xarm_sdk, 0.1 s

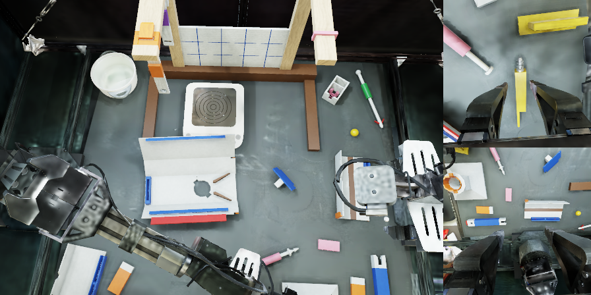R -62 -240 276, 0 16 -99, 100 2 1, 60. L -197 0 30, -1 0 -100, -96 29 1, 34. Camera -183 23 836, 36 2 -93, 5 -100 0
right.set_servo_cartesian([-61.9, -240.1, 276.3, 179.6, -9.4, 91.3])
right.set_gripper_position(846)
left.set_servo_cartesian([-196.6, 0.0, 29.5, 179.5, 0.0, -106.9])
left.set_gripper_position(484)

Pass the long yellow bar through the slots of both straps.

right.set_servo_cartesian([-62.0, -240.1, 276.4, 179.6, -9.4, 91.3])
right.set_gripper_position(849)
left.set_servo_cartesian([-198.2, 1.5, 16.0, 179.6, 0.4, -106.9])
left.set_gripper_position(502)
